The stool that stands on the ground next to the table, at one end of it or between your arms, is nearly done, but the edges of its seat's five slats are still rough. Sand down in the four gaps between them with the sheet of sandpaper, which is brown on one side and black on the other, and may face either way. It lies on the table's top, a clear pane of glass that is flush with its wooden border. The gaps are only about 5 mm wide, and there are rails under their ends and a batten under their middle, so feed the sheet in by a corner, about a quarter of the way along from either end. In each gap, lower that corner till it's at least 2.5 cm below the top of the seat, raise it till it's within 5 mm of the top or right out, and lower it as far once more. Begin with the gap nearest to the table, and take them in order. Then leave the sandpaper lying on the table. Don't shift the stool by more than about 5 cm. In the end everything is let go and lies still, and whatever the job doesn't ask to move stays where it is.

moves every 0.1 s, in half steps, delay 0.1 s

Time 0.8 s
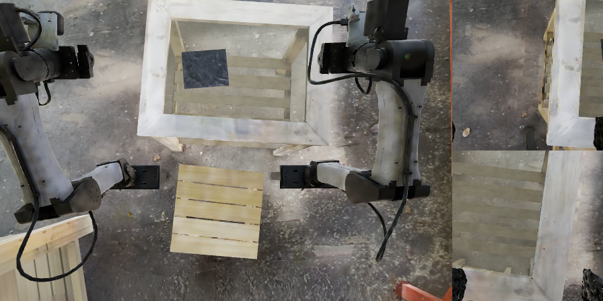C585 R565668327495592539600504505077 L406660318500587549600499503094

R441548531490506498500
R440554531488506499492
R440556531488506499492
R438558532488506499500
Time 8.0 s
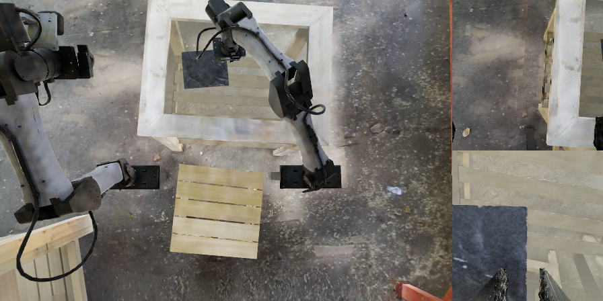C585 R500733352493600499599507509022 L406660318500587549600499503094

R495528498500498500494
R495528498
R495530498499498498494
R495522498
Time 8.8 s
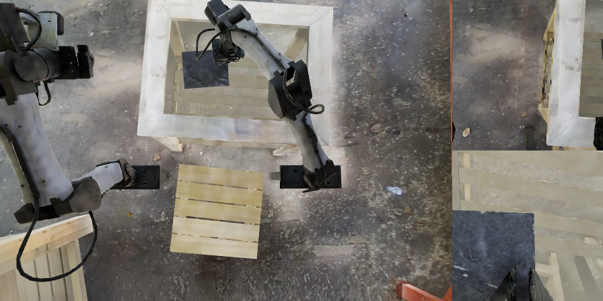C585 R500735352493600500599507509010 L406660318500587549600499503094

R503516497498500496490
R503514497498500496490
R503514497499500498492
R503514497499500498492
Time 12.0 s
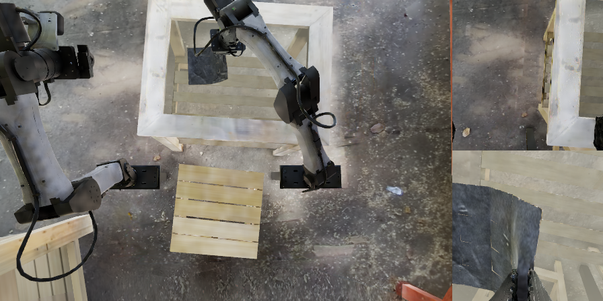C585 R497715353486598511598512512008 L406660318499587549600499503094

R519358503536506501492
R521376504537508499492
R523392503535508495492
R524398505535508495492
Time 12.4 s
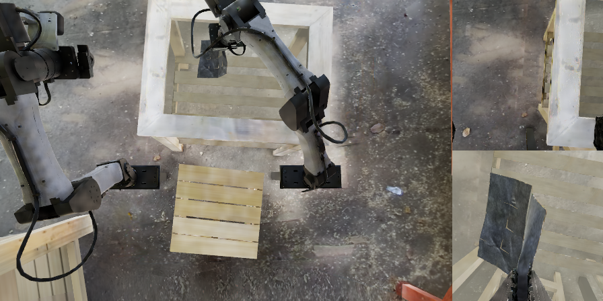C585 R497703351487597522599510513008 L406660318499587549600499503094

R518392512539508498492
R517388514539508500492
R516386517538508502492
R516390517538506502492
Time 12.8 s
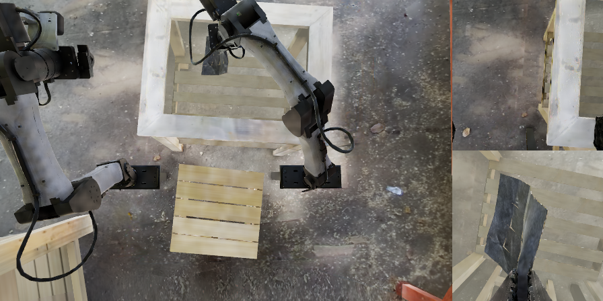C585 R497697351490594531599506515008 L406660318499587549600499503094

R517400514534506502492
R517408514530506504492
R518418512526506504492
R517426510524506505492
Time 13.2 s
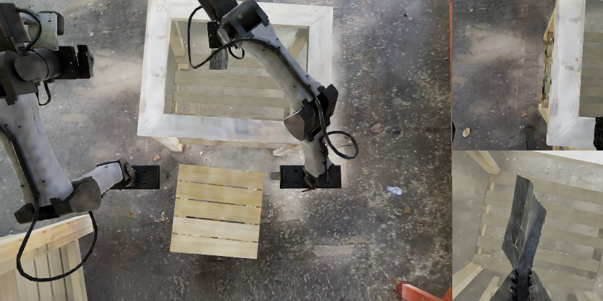C585 R497693352490592537599504515008 L406660318499587549600499503094

R517430510522506505492
R515428509520506506492
R513426509520506506492
R512430508519504507492
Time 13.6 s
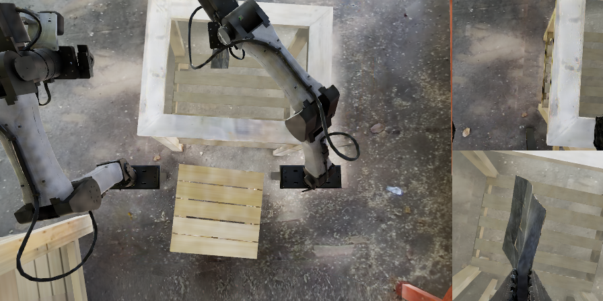C585 R498691352491591540599503514008 L406660318499587549600499503094

R508444507514504507492
R502466505509502505492
R501488506
R500504504
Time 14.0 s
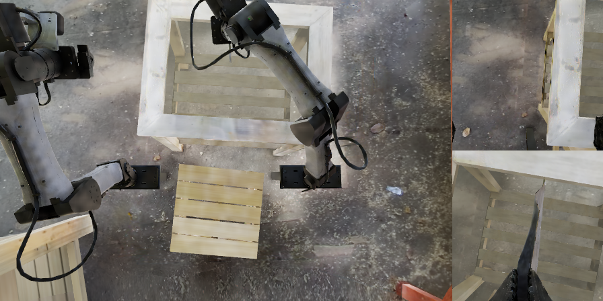C585 R499683353489588546599505513008 L406660318499587549600499503094

R499506503
R499506503
R499508503
R501512502
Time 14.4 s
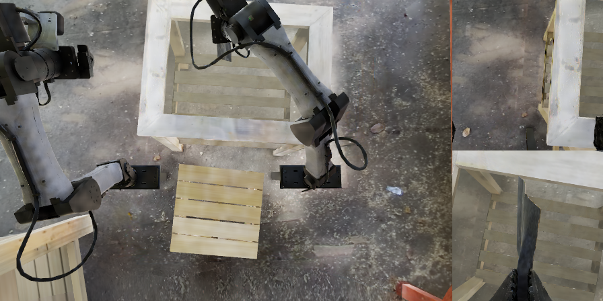C585 R499682353489587547599506513008 L406660318499587549600499503094

R500514500
R499514498
R499514498
R499514498
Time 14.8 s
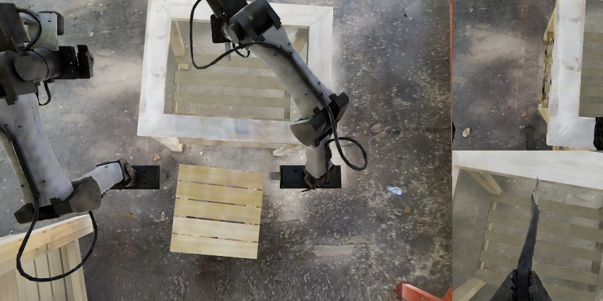C585 R499682353489587547599506513008 L406660318499587549600499503094

R499514498
R501512497
R500512496
R502512490497498499492
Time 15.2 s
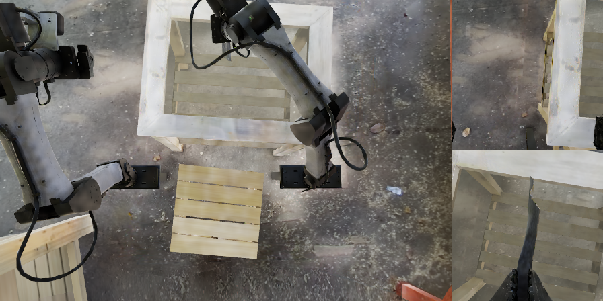C585 R499682353489587547599506513008 L406660318499587549600499503094

R502512486497496497492
R504508479499494498492
R502490475503492501492
R502480462505488502492
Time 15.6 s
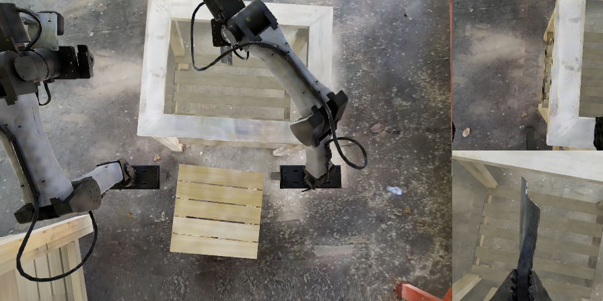C585 R501689351493590543599502513008 L406660318499587549600499503094

R499460454509484505492
R499450444511478506492
R499450439511476506492
R503458429511472504492
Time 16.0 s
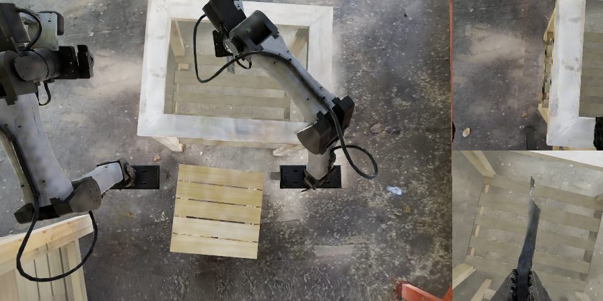C585 R502688344491590542598501519008 L406660318499587549600499503094

R504464421510470502492
R505466412510466502492
R503466409510464502492
R501468429509470505492
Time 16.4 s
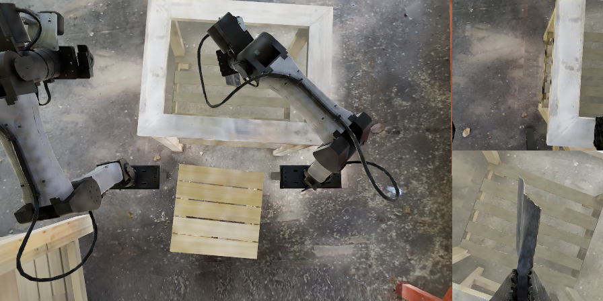C585 R504687330488590542595498532008 L406660318499587549600499503094

R501470429508470503492
R503474424508470503492
R505480419505470502492
R507476413508468503492
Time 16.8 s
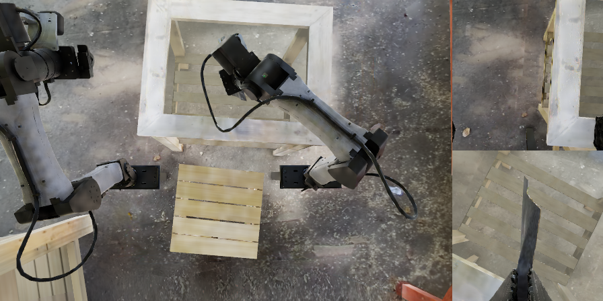C585 R505686319484590541590496543008 L406660318499587549600499503094

R510476414508468503492
R512480409507466501492
R512480409507466501492
R515482408506468499492
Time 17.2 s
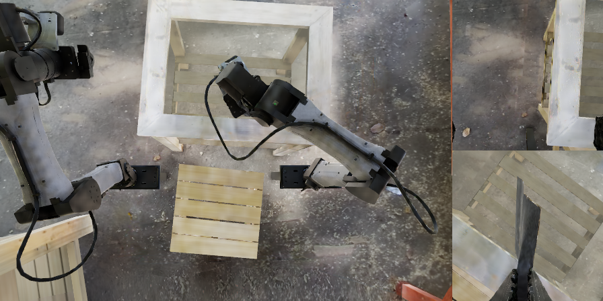C585 R506685305478589540582495556008 L406660318499587549600499503094

R521486405507468497492
R521490434505476498492
R530494434506478493492
R534496430507478492492
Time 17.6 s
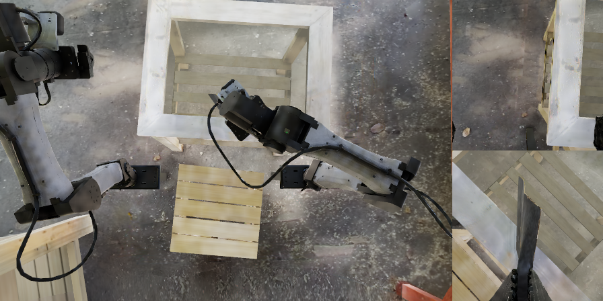C585 R506683294471587539574495567008 L406660318499587549600499503094

R536498409508472490492
R536496433506480493492
R538494439506484493492
R539500434507482492492
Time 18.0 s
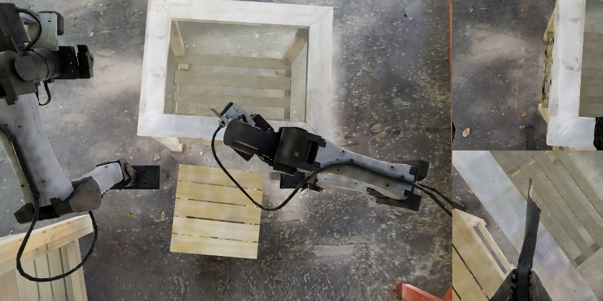C585 R507683282467587537564492576008 L406660318499587549600499503094

R540502418507478490492
R543500415507478492492
R544498421508480494492
R545500434508484494492
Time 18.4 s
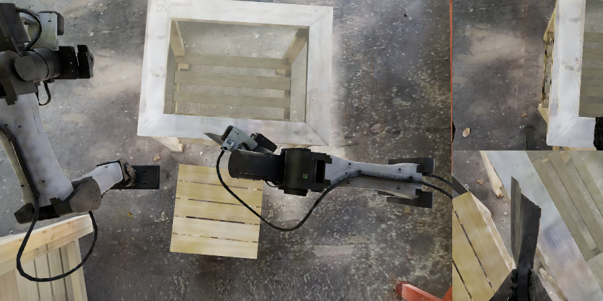C585 R509683266463587533550489586008 L406660318499587549600499503094

R544500436510484493492
R544500436510484493492
R540502453510488493492
R540500458510490493492
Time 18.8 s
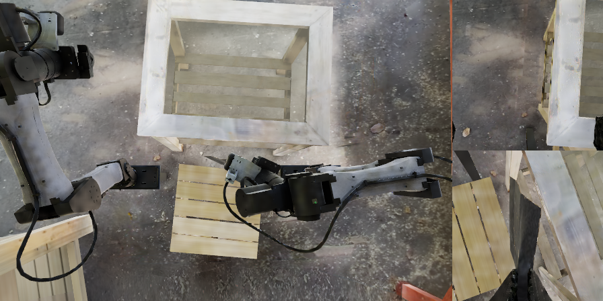C585 R511683252460587529537486592008 L406660318499587549600499503094

R539500456511490495492
R538510448511486495492
R534520454511488495492
R530538469511492495492
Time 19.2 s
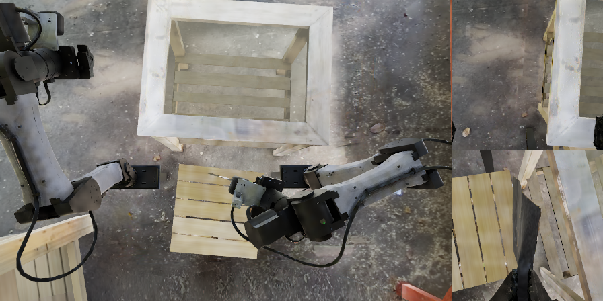C585 R513683241456586526528486595008 L406660318499587549600499503094

R527554477513494494492
R522564486512496497492
R513566485509496500492
R503570488504498505492
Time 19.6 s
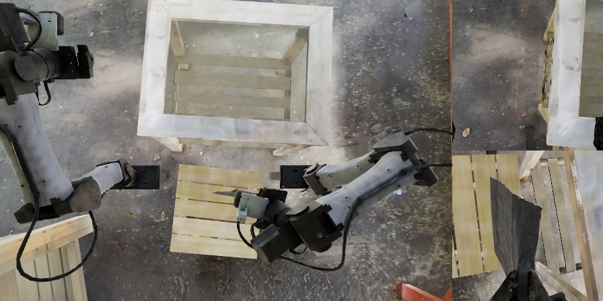C585 R518694237460587528522479595008 L406660318499587549600499503094

R499572487503498507492
R494576492501498508492
R493578494502498510492
R490576498502500510492
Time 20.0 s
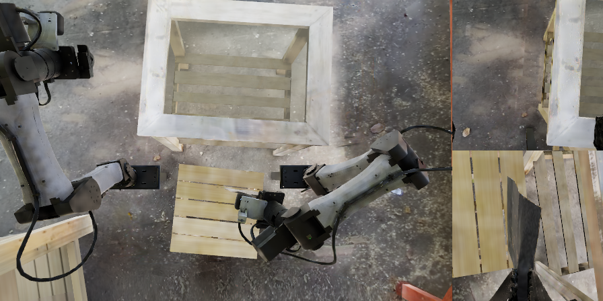C585 R519707235460587529520478595008 L406660318499587549600499503094

R489570496500500509492
R488544497500500509492
R488536497500500509492
R491532500500500509492
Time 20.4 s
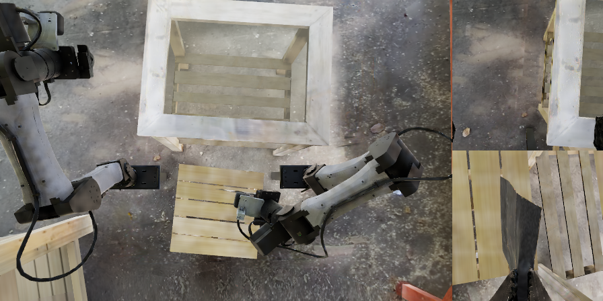C585 R518717235459587528521479596008 L406660318499587549600499503094

R497538503502500505492
R500526504
R497520503
R499518503
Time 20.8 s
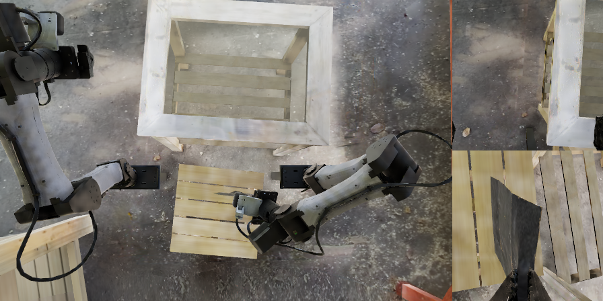C585 R518722234458587528521480596008 L406660318499587549600499503094

R502520505
R503520507
R503516507
R503516507
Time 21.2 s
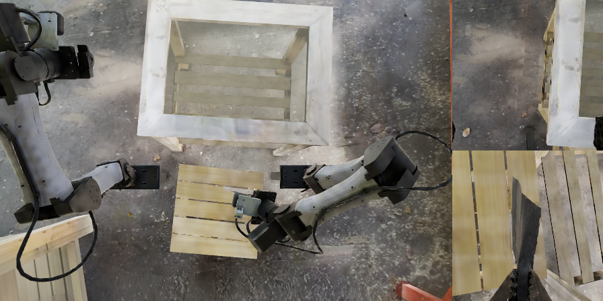C585 R518725234458586527521480596008 L406660318499587549600499503094

R503518507
R503514507
R503508507
R503502507
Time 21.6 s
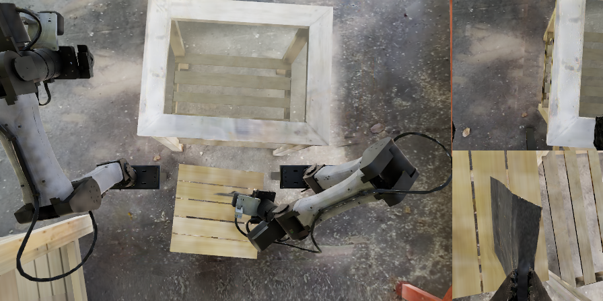C585 R518727234458586527521480596008 L406660318499587549600499503094

R504502509
R506502508
R507502510
R506502508
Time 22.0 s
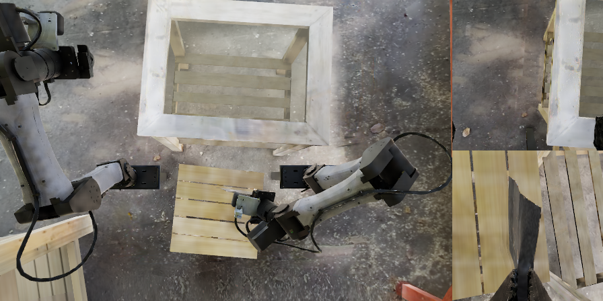C585 R518727234457586528521480596008 L406660318499587549600499503094

R503500507
R502498504
hold
hold
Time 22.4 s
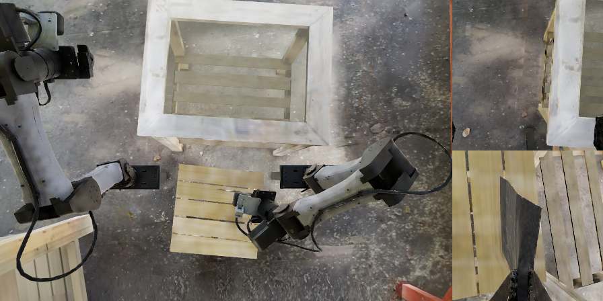C585 R518728235457585529521478595008 L406660318499587549600499503094

hold
hold
hold
hold
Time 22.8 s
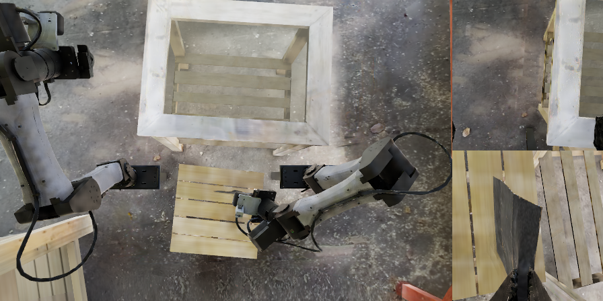C585 R518728235457585529521478595008 L406660318499587549600499503094

hold
hold
hold
hold
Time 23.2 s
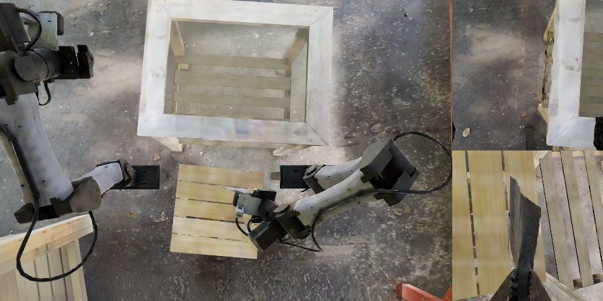C585 R518727235457585529521478595008 L406660318499587549600499503094

hold
hold
hold
hold
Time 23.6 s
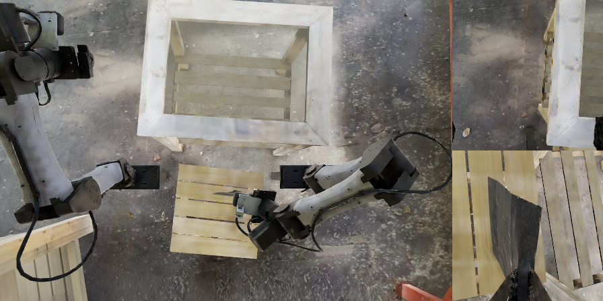C585 R518727235457585529521478595008 L406660318499587549600499503094

hold
hold
hold
hold
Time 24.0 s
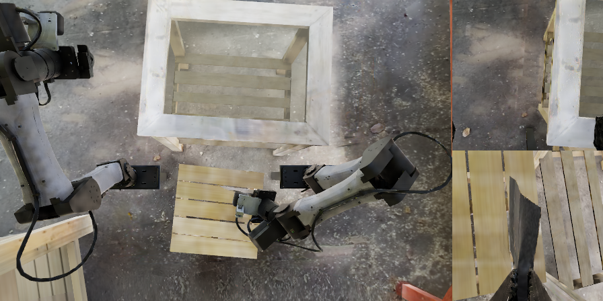C585 R518727235457585529521478595008 L406660318499587549600499503094

hold
hold
hold
hold
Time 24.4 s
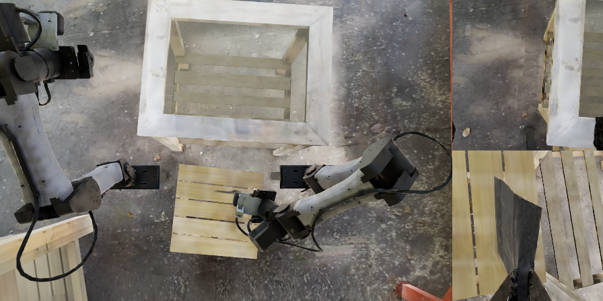C585 R518727235457585529521478595008 L406660318499587549600499503094

hold
hold
hold
hold
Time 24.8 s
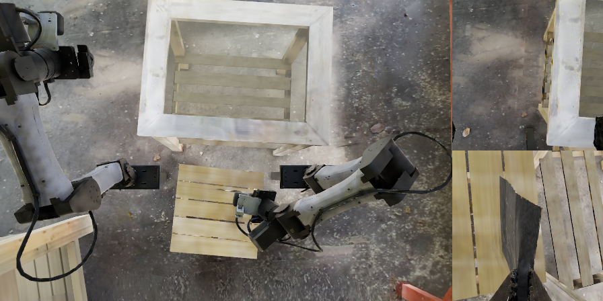C585 R518727235457585529521478595008 L406660318499587549600499503094

hold
hold
hold
hold
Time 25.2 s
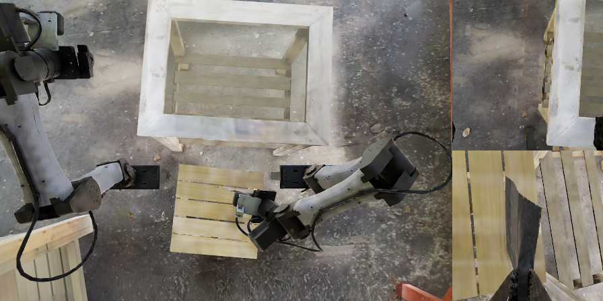C585 R518727235457585529521478595008 L406660318499587549600499503094

hold
hold
hold
hold
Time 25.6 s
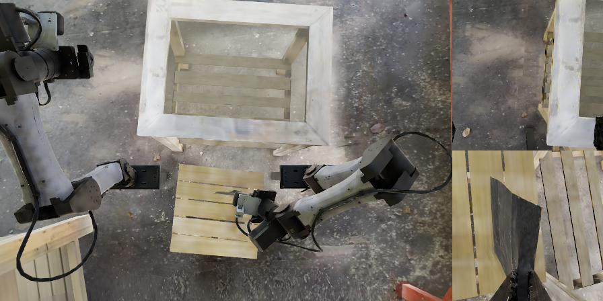C585 R518727235457585529521478595008 L406660318499587549600499503094

hold
hold
hold
hold
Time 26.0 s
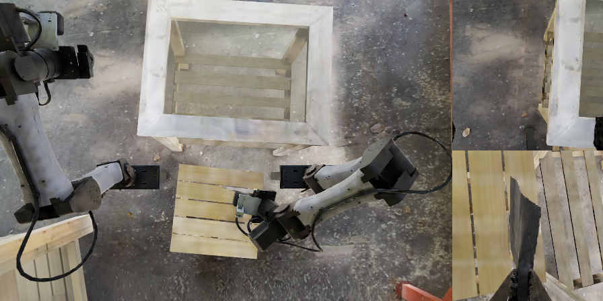C585 R518727235457585529521478595008 L406660318499587549600499503094

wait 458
R498498501
R499500503
R499500503
R500498504
R501498506
R501500508
R502500510
R503500512
R504502514
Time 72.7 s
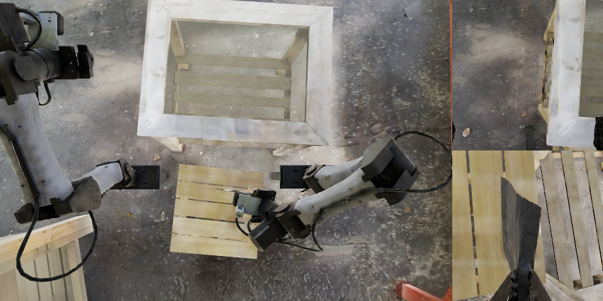C585 R518727235456585529521479595008 L406660318499587549600499503094

R507504515
R507506516
R507506516
R507506515
